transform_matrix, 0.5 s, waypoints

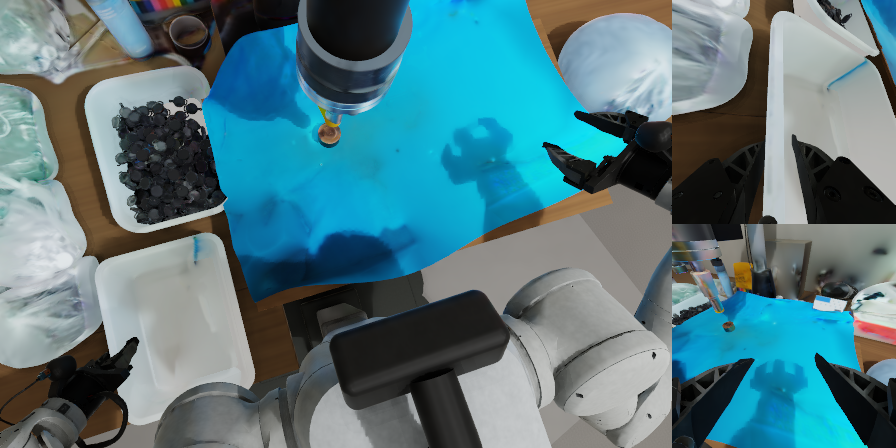R 254 -406 311, 76 31 -57, 38 -92 1, 82. L 128 434 46, 47 -38 -80, -1 -90 43, 29. Camera 139 63 894, 12 -11 -99, -29 -95 8
right matrix: 0.523 0.384 0.761 0.254 0.227 -0.923 0.310 -0.406 0.822 0.011 -0.570 0.311; gripper: 0.082
left matrix: 0.883 -0.007 0.470 0.128 0.196 -0.903 -0.381 0.434 0.427 0.429 -0.796 0.046; gripper: 0.029

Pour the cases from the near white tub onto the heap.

left matrix: 0.883 -0.007 0.470 0.108 0.196 -0.903 -0.382 0.451 0.427 0.430 -0.796 0.083; gripper: 0.030
